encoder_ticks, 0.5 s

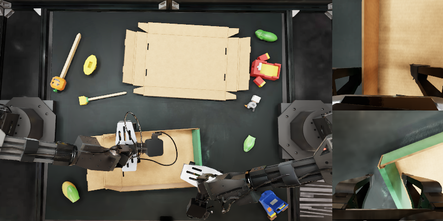R joints 23 19 22 -3 52 -48, -135 -119 14, 2 -2 -100, 29 96 -1, 56. L joints -14 13 32 24 41 -35, -35 110 18, 19 -19 -96, -98 -10 -17, 66. Camera 1 3 847, 7 0 -100, 1 -100 0
2308,2260,2300,2014,2635,1505,56,1884,2196,2415,2316,2516,1652,66

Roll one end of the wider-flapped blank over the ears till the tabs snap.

2293,2253,2297,2016,2632,1268,14,1883,2212,2422,2314,2512,1651,67
